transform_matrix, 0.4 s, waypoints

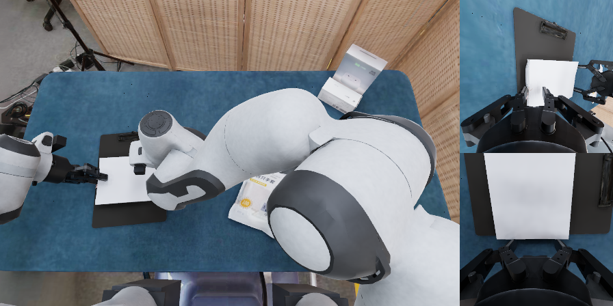R 399 189 20, -3 12 -99, 99 10 -2, 85. L 368 403 48, 6 -50 -86, 11 -85 51, 36. Camera 146 -12 837, 38 1 -93, 3 -100 0
right matrix: -0.102 0.994 -0.028 0.399 0.988 0.105 0.116 0.189 0.119 -0.015 -0.993 0.020; gripper: 0.085
left matrix: 0.992 0.113 0.062 0.368 0.129 -0.854 -0.504 0.403 -0.004 0.508 -0.861 0.048; gripper: 0.036

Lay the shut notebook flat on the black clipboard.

right matrix: -0.121 0.992 -0.023 0.402 0.984 0.123 0.132 0.196 0.134 -0.007 -0.991 0.017
left matrix: 0.992 0.106 0.070 0.375 0.127 -0.858 -0.498 0.403 0.007 0.503 -0.864 0.035; gripper: 0.076
